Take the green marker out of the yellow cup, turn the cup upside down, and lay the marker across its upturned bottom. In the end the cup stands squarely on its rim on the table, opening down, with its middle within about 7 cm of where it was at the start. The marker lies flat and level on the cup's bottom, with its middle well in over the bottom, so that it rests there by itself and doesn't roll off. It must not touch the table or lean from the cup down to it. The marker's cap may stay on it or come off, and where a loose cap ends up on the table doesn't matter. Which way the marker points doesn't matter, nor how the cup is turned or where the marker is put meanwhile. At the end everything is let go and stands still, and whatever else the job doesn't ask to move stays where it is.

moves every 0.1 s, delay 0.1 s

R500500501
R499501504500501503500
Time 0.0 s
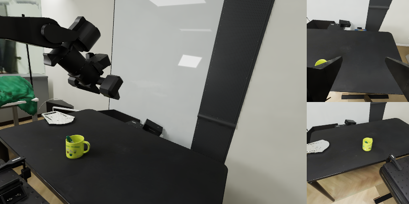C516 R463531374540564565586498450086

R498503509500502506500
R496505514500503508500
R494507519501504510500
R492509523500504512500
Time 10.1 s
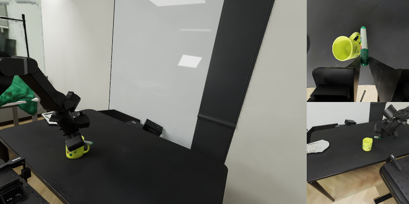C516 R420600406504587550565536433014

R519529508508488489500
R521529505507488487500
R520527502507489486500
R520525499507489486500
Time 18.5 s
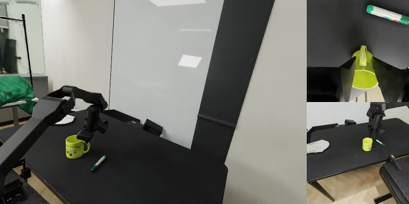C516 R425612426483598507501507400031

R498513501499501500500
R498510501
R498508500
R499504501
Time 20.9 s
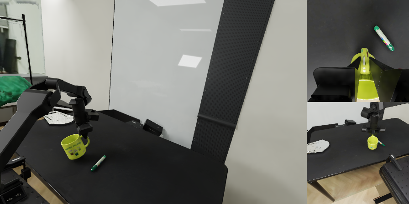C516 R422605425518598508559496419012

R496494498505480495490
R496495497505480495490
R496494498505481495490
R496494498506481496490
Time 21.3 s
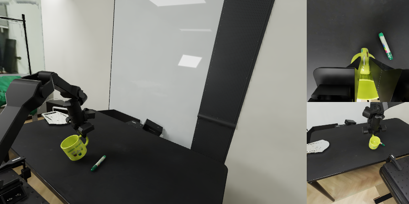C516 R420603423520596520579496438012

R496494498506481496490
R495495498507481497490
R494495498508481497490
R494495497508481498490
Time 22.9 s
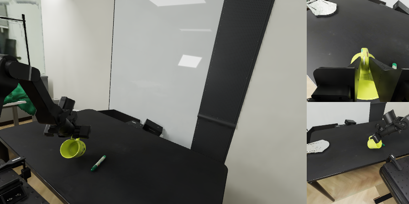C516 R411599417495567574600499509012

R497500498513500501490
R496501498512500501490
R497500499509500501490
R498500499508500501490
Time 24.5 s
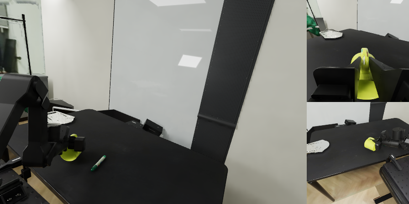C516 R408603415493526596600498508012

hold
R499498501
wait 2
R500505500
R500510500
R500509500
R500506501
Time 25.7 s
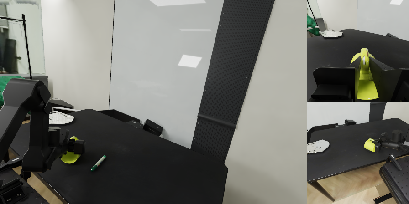C516 R408606414493524597600498508012

R501503499499500500512
R501502499
hold
R500502499
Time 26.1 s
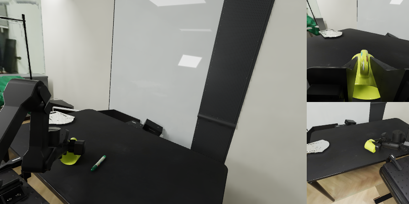C516 R409606414493525597600498508024

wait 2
R500501502491500500500
R499501505483500499500
R499501506480500498500
R499499506480500498500
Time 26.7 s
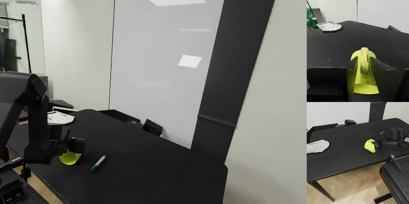C516 R408607415493540592600498508024

R500499506480500498500
R500499506480500498500
R500500506480500498500
R499499507480500498500
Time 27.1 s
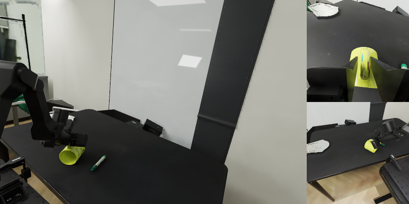C516 R408608417494564577600498508024

R499500506480500498500
R500500506481500498500
R500501503488500499500
R500501503489500499500
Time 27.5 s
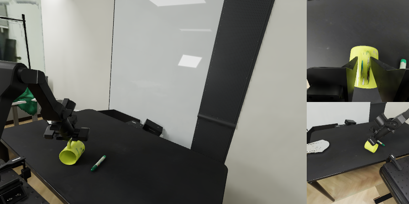C516 R408608419496582558600499509024

R499501504487500499500
R499500505488500499500
R500501503489500499500
R500501503488500499500
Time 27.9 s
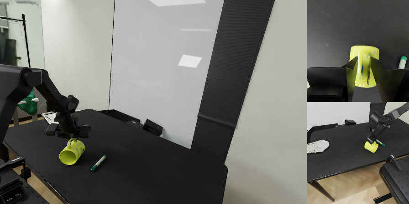C516 R408608421497590544600499509024

R499501504487500499500
R500501503492500499500
R501501502492500499500
R500502503489500499500
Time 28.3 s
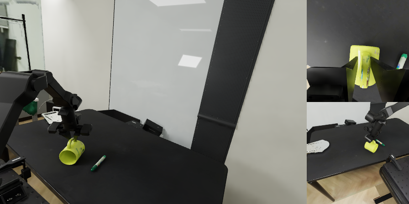C516 R408609422498595530600499509024

R499501504487500499500
R500501502491500499500
R500501503492500499500
R499502502490500499500
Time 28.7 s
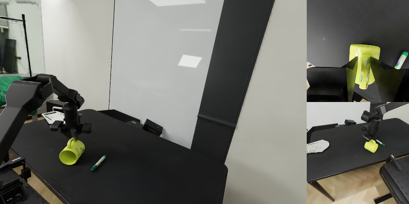C516 R408610423499599516600499509024

R499501503488500499500
R500501501491500499500
R500500501496500500500
hold
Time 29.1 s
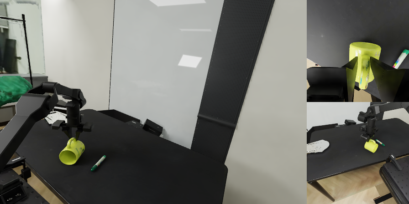C516 R408610424500600503600499509024

hold
hold
hold
R500500496
R501500491
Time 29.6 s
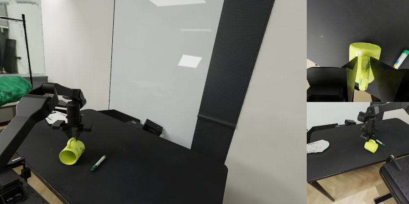C516 R408611424500600503600499509024

R502500493500500500476
R500499498500500500476
R500499500500500500487
R500499501501500500488
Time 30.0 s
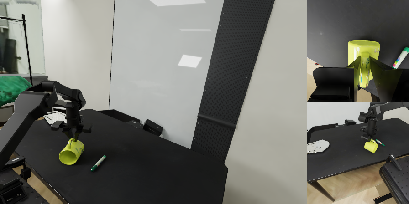C516 R408611422500600503600499509013

R500499500501500500488
R500488501508500501490
R500477501515500501490
R500478502519500502490
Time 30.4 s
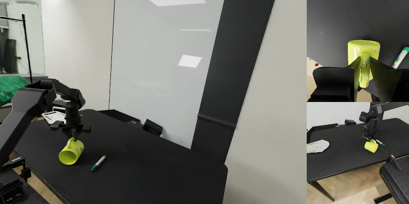C516 R408609422500600508600499509013

R500484503520500502490
R500492502519500502490
R500494501519500501490
R500494502519500501490
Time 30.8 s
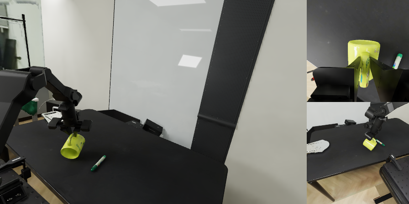C516 R408603422498594534600499509013

R500495502520500502490
R501497502520500502490
R501497502520500502490
R501499501519500502490
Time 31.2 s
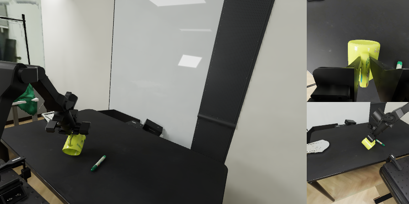C516 R408603423496582557600499509013

R500499501519500502490
R500502501519500502490
R500502502520500502490
R500505501520500501490
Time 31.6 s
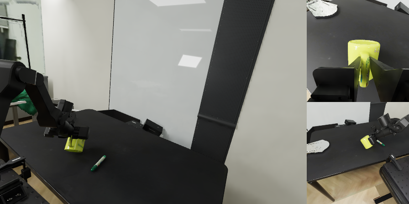C516 R408603423494564576600499509013

R500506501520500501490
R501508501519500502490
R500508501519500502490
R500508497512500501490
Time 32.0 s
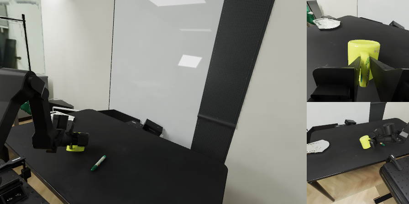C516 R408607423493542590600498508013

R501507494505500500490
R501507492
R501507492
R501509491
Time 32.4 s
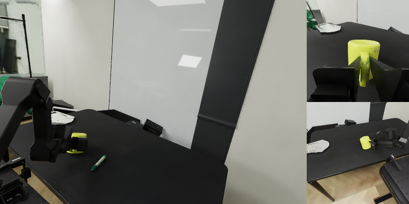C516 R408610421493534594600498508013

R501510490
R501511489
R501510490
R501510491
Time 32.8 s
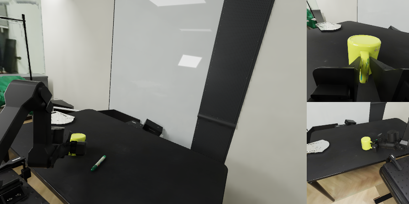C516 R408613418493534594600498508013

R502510491
R501510492
R501511491
R501506495
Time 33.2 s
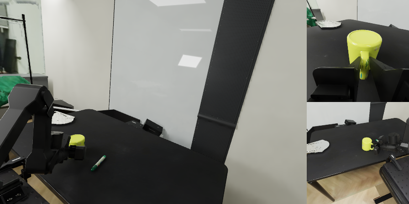C516 R408616415493534594600498508013

R501503497
R500503497499500500519
R501503497499500500519
R500503497499500500518
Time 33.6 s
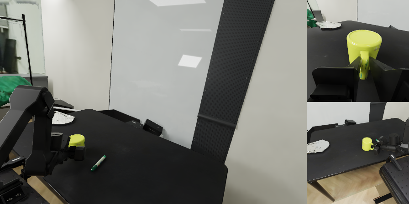C516 R409617414493534594600498508023

hold
hold
hold
hold
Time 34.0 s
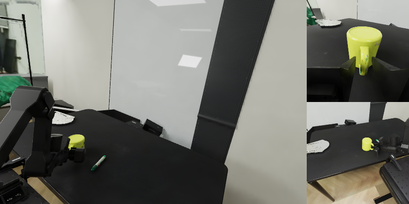C516 R409618414493535594600498508031

R501490491493500500518
R502480481485500499518
R503480476481500498507
R502482478481500498500
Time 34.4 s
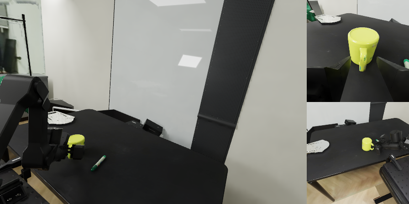C516 R409613409493546588600498508050

R502483482482500498500
R501485483481500498500
R501485489481500499500
R501485492481500499500
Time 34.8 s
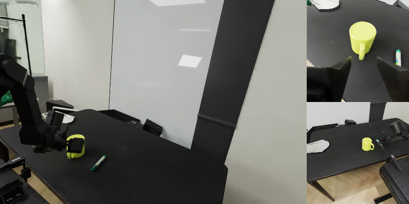C516 R409606402495568574600499509049

R500490497490500499500
R500496499497500499500
hold
hold
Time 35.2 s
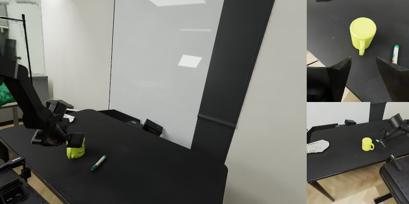C516 R409603401495576564600499509049

hold
R509504507500503500500
R534514521500509500500
R564528532500516500500
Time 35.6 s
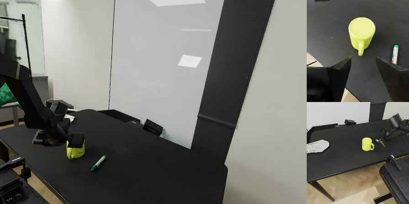C516 R412605403497577564600499506049

R583537533500521500500
R581539524500520500500
R558529512500513500500
R525513504500505500500
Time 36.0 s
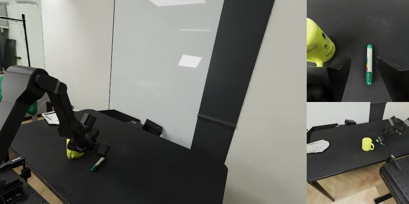C516 R441618413514577563598498481049

R504503501
hold
hold
hold
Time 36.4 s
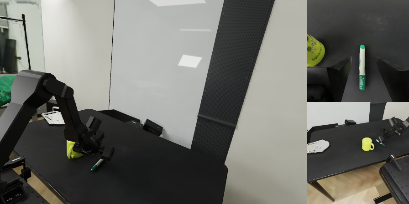C516 R445620414515576563598498478049

hold
R500506500500501500485
R500512500500501500485
R500516499
R500516500500501500505
R500516500
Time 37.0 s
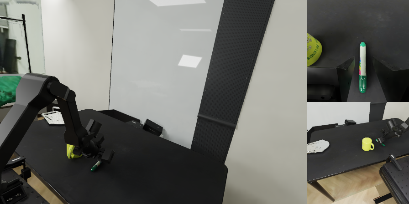C516 R445625413515577563598499478034

R501515500
R501511500
R500508500
R500505500
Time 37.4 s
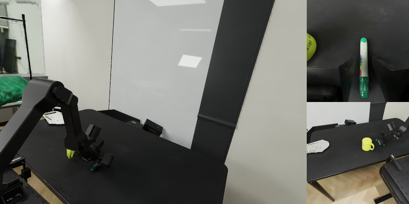C516 R445630413516576562597499477033

R500503500
R500502499499500500476
R500501500500500500476
R500500500500500500489
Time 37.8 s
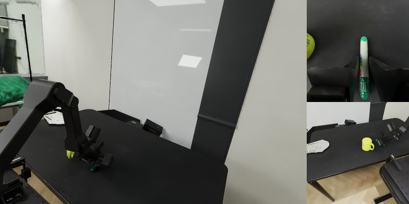C516 R445631413516577562597499477016

hold
hold
hold
R499478500500500500505
R498456500
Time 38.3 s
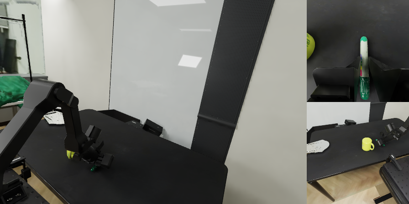C516 R445630413516577562597499477013

R494444504
R488445506
R480449510
R474452512
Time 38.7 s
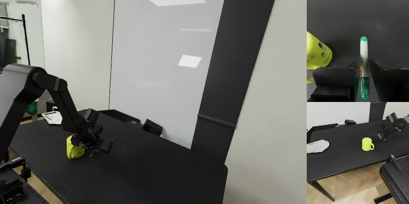C516 R441610415516577562597498478013

R483472508
R494490502
hold
hold
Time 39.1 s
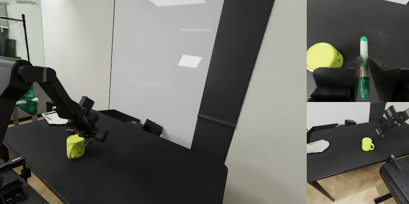C516 R436601418516577562597499477013

hold
R500498501
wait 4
R473501515500491500500
R416505535500474500500
R398505537500470500500
R439503519500483500500
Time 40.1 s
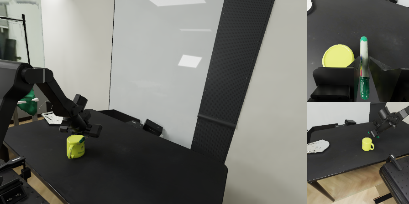C516 R417601427503576564600498498013

R487501505500496500500
R504501500
hold
hold
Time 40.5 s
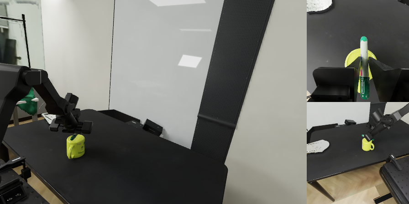C516 R408602430497577564600498507013

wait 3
R499502500
R499504500
R500505500
R500504500
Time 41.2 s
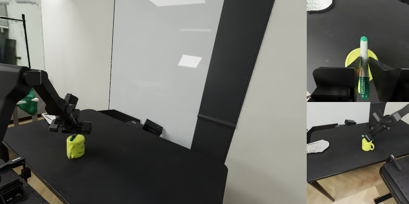C516 R408603429497577564600498507013

R500504500
R500505500
R500505499
R500505500
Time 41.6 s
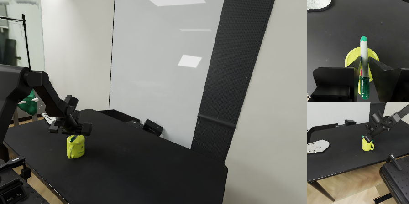C516 R408605429497577564600498507013

R500503500
R500503501
R500504500
R500505500
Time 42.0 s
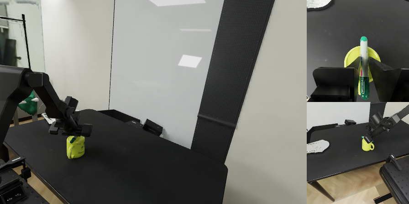C516 R408606429497577564600498507013

R500504500
R500503500
R500503499
R500503499
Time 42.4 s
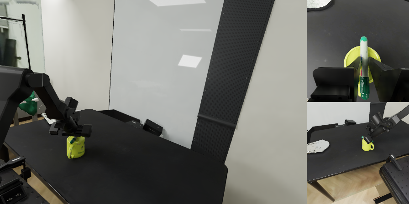C516 R408607430497576565600498507013

R500502499
R500502499
R500502499
R500502499
R500502499
hold
R500501500500500500523
R500501500500500500523
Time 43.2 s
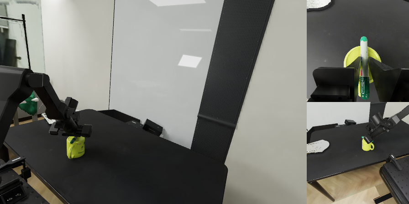C516 R408607430497576565600498507017

R500501499499500500514
R500498501
hold
R500498501
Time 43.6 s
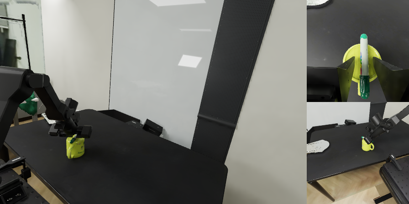C516 R408608429497577564600498507035

R500498501
R500482498500500500524
R501465496500500500524
R501457491501500500512
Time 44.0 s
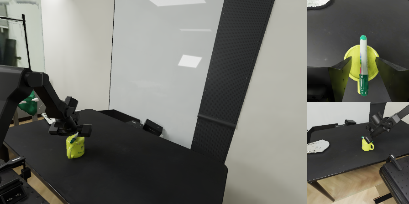C516 R408604429497577563600498507055

R502459487
R502463481
R501464478
R501479485
